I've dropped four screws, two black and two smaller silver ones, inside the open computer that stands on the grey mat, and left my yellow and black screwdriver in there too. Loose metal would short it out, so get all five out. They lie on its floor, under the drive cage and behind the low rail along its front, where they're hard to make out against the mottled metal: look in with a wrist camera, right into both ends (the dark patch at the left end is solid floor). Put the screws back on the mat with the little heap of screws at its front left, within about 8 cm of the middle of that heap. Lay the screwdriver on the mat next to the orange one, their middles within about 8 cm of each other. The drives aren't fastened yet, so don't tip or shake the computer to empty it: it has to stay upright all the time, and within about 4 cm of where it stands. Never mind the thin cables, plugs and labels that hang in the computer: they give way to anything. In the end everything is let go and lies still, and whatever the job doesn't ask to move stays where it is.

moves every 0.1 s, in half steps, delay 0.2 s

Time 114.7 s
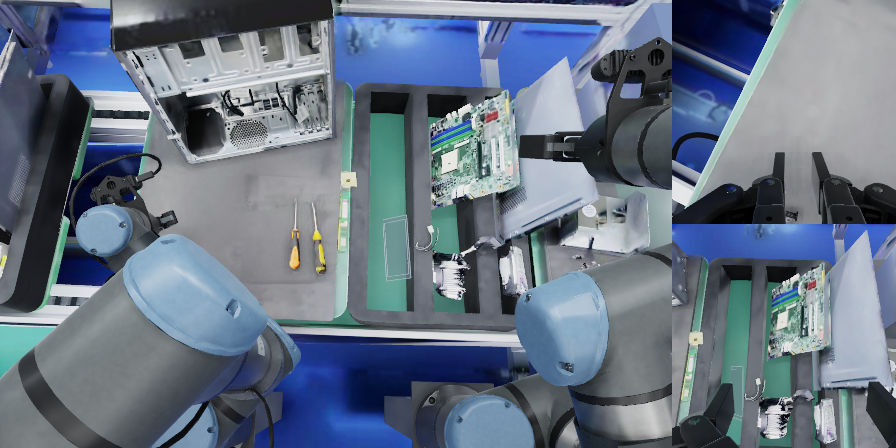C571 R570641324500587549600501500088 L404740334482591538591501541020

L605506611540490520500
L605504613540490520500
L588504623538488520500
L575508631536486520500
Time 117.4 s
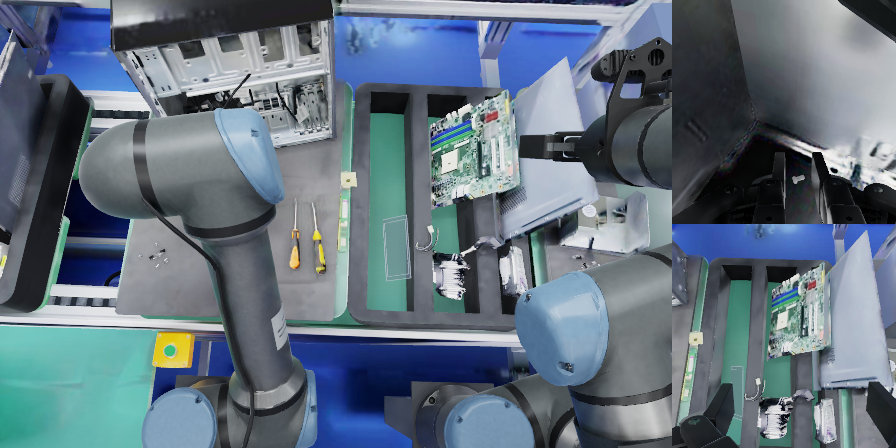C571 R570641324500587549600501500088 L419746405452563561579500562020

L500500500498500500483
L500500500500500500493
L500500500500500500493
L500500500500500500493
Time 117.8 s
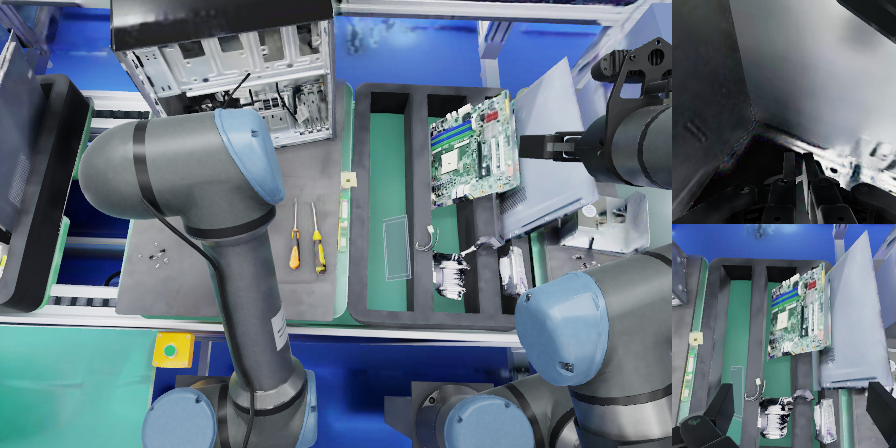C571 R570641324500587549600501500088 L419746405452563561579501562007

L500492500
L500486500
L500480500
L500482498
L500488498
L500494500
hold
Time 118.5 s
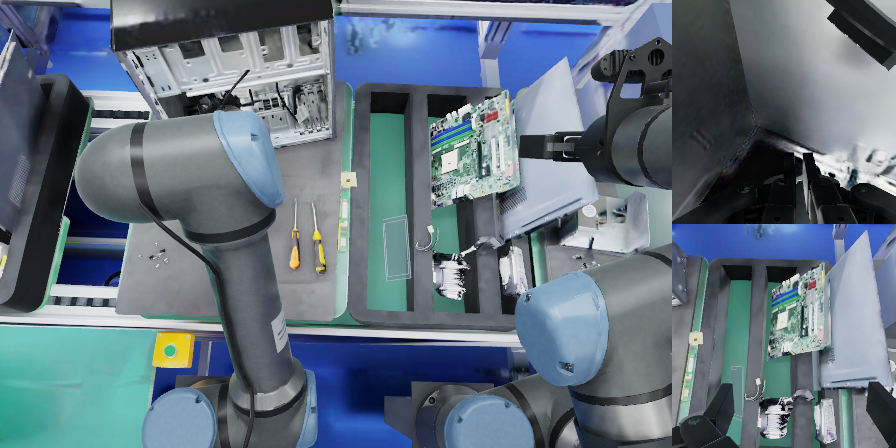C571 R570641324500587549600501500088 L419743405452563561579501562007

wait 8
L505498473
L510496447502500502493
L520494407
L524494389504498504493
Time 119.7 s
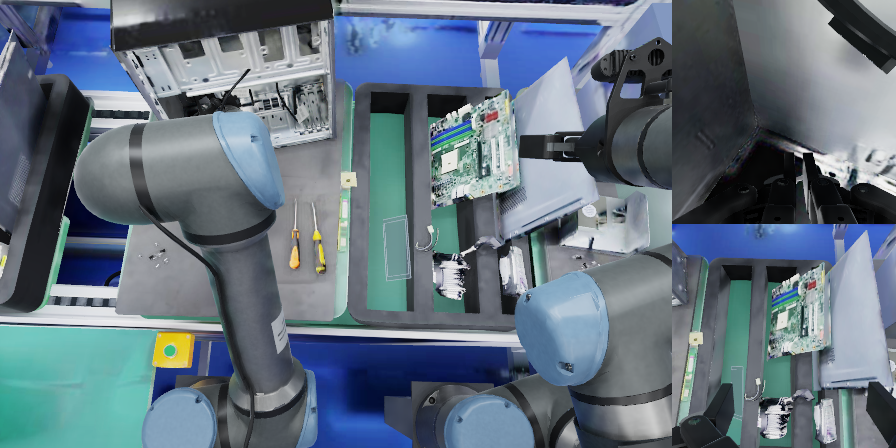C571 R570641324500587549600501500088 L420743399452563561579501562007

L528490368
L527488362500500500493
L509486360489506493493
L491490362481510488493
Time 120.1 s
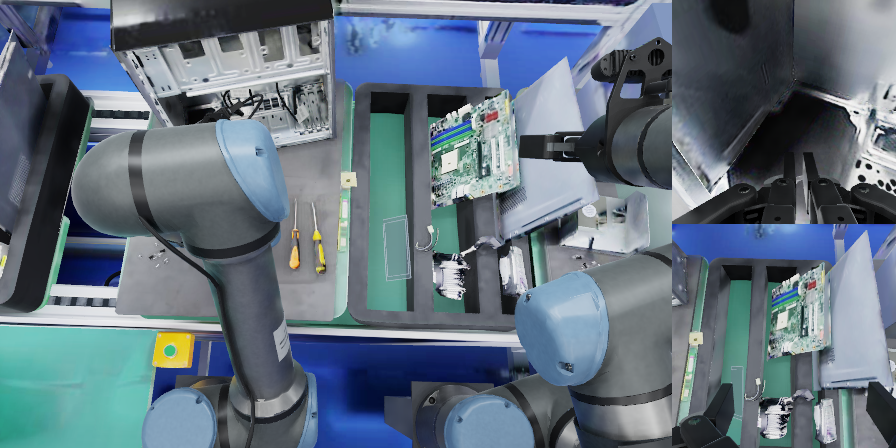C571 R570641324500587549600501500088 L425741376451562561579501562007

L452500370468518481493
L430508377459524476493
L409512385455528475493
L411512385457530475493
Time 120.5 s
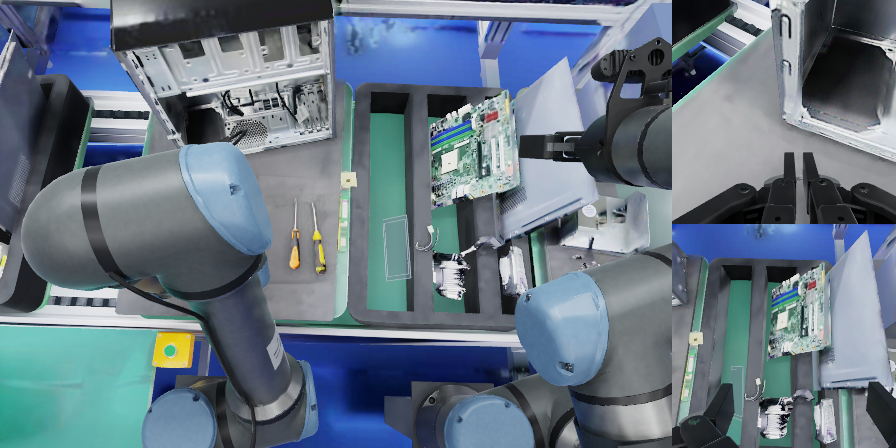C571 R570641324500587549600501500088 L416741353466579552586503552007

L420516396459528476493
L431518407463524478493
L455524435476514486493
L469528451489508493493
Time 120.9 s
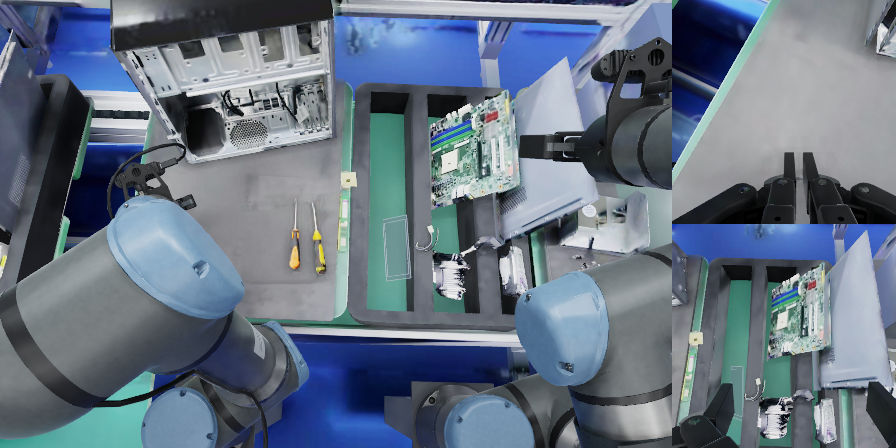C571 R570641324500587549600501500088 L404743337484592536593501538007

L489528471
L494524481
L499514492
L502508496
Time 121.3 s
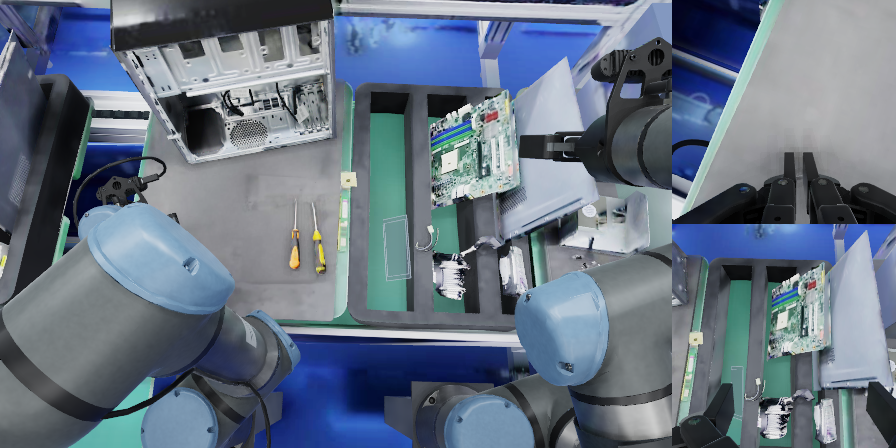C571 R570641324500587549600501500088 L400747330488594532594500534007

L502504498
L504504498
L502504498
L502504498
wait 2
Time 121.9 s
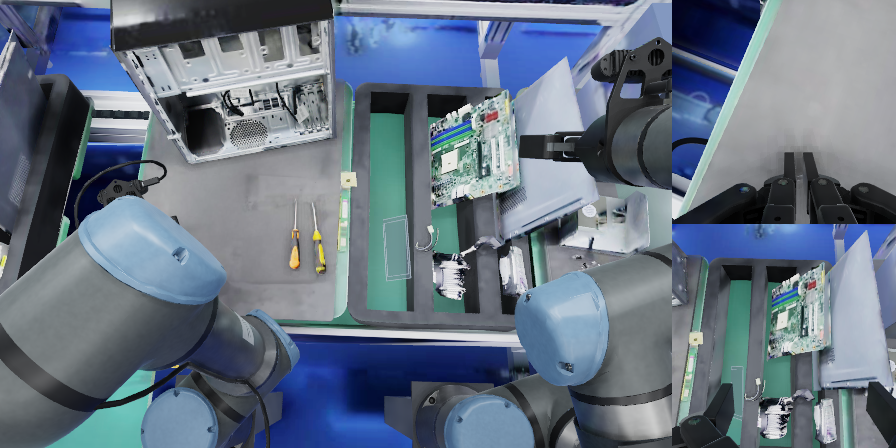C571 R570641324500587549600501500088 L400748330488594532594500534007

hold
hold
L500498500500500500514
L500498500500500500513
L500496500500500500513
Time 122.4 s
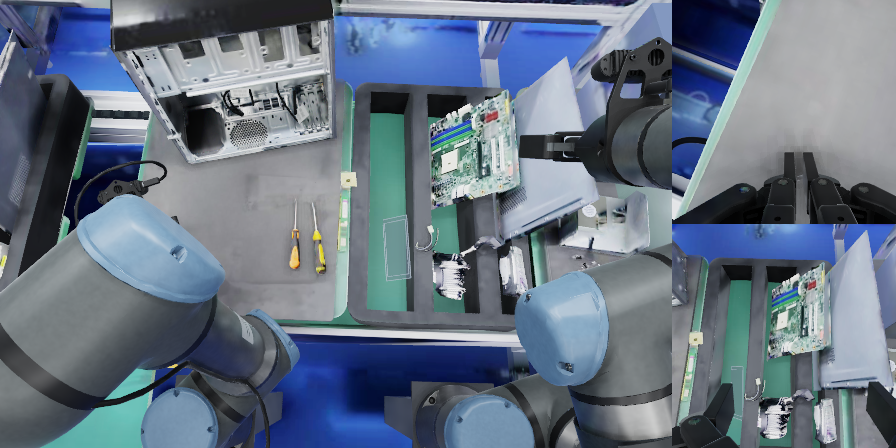C571 R570641324500587549600501500088 L400748329488594532594500534007

hold
L507470511
L515446523
L539442562517504506500
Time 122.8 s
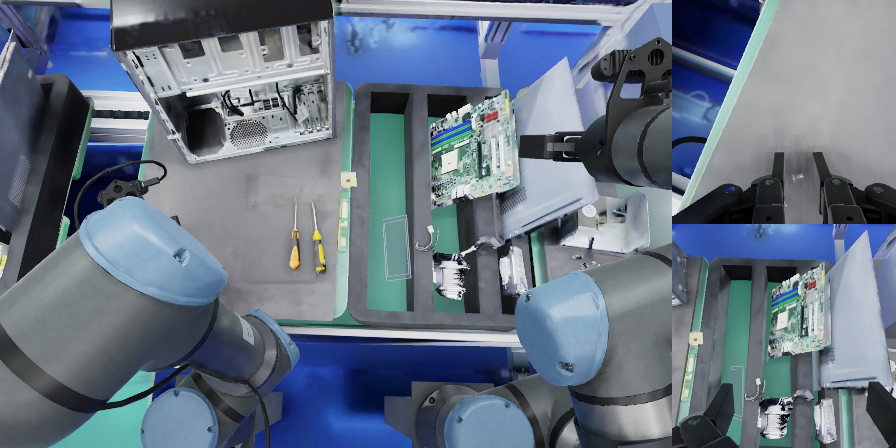C571 R570641324500587549600501500088 L400746330489594532594500534021

L560462592533508510500
L584486622546514513500
L588494625548514513500
L591502629550516513500
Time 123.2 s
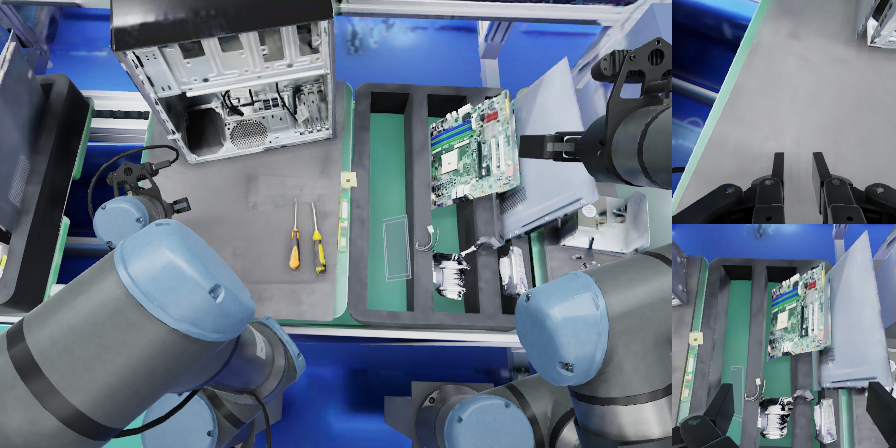C571 R570641324500587549600501500088 L409739344485587548595500530021

L589502629552514514500
L589506629538512512500
L587512629525508507500
L585512630510504503500
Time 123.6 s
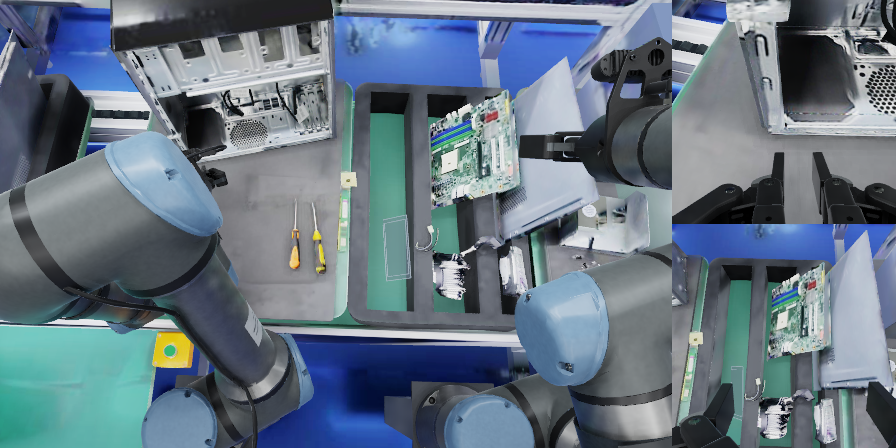C571 R570641324500587549600501500088 L425740367484567573598500521021

L585516630
L582512624
L577510618
L563508596
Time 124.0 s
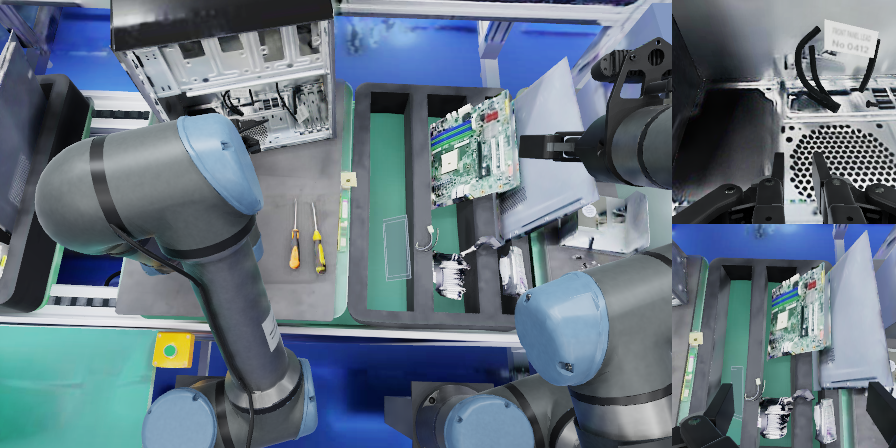C571 R570641324500587549600501500088 L442742393485563576598501519021

L553506579
L534504551
L524502538
L510502517
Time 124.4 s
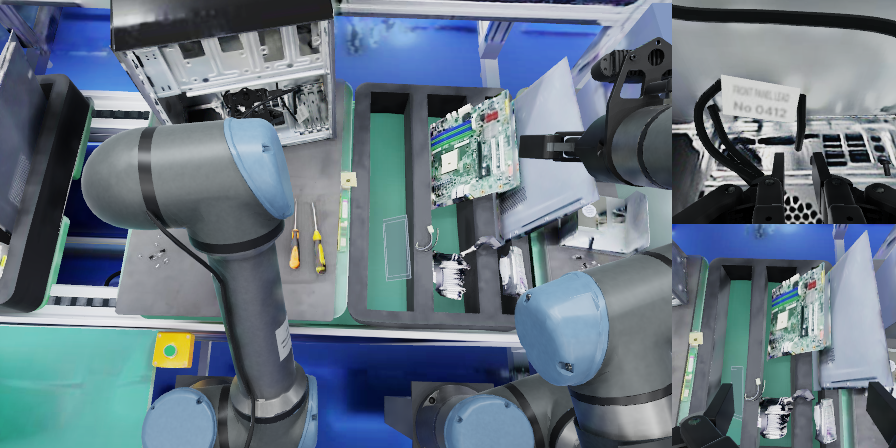C571 R570641324500587549600501500088 L451743406485563576598501519021

L505500508
hold
hold
L500508504
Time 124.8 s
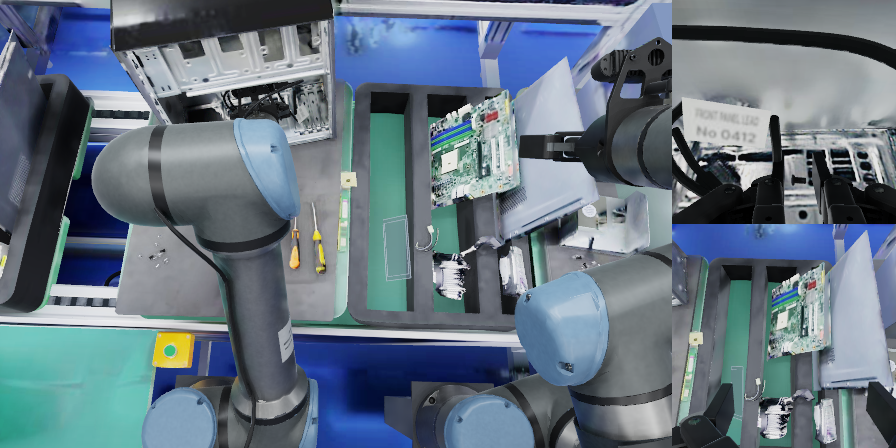C571 R570641324500587549600501500088 L452743408485564576598501519021

L501518506
L501520506
L500514504
L500506502
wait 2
